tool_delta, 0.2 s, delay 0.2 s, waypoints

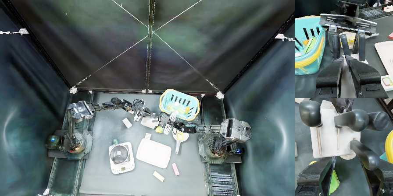R 119 1171 384, -62 63 47, 44 -21 87, 38. L 65 1113 394, 93 23 -30, -32 4 -95, 2. Camera 1258, 2 90 43, 100 -3 0

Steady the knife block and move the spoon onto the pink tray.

R501500499500501500482 L472509501498494498500
